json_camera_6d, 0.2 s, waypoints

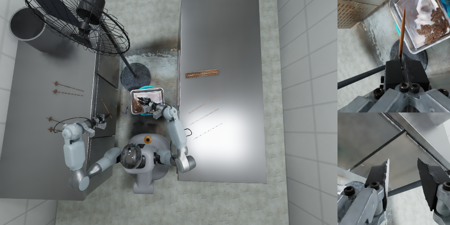R -235 -100 1173, -84 -36 41, 2 -77 -64, 29. L -449 13 1150, 44 -37 82, -35 77 53, 1. Camera 2109, 0 -11 -99
{"right": {"position": [-0.235, -0.100, 1.173], "rotation": [-0.547, 0.530, -0.648, 0.018, -0.766, -0.642], "gripper": 0.029}, "left": {"position": [-0.449, 0.013, 1.150], "rotation": [0.827, 0.521, -0.213, -0.349, 0.771, 0.532], "gripper": 0.001}}

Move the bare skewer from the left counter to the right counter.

{"right": {"position": [-0.235, -0.100, 1.173], "rotation": [-0.547, 0.529, -0.649, 0.017, -0.768, -0.640], "gripper": 0.030}, "left": {"position": [-0.399, -0.017, 1.153], "rotation": [0.733, 0.554, -0.395, -0.253, 0.761, 0.598], "gripper": 0.000}}
